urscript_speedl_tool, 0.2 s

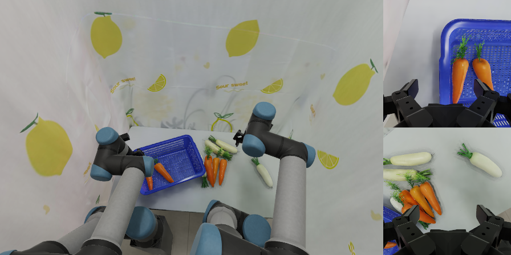R 272 838 452, 1 100 -1, 79 -2 -61, 85. L -276 946 428, 13 99 5, 93 -14 34, 85. Camera 1089, 2 82 57, 100 -2 0

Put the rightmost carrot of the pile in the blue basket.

speedl(in_tool([-0.076, -0.066, 0.192, 0.02, 0.01, -0.47]), a=5) # right
rq_move(0) # right
speedl(in_tool([0.001, 0.001, -0.002, 0.00, 0.00, 0.00]), a=5) # left
rq_move(0) # left
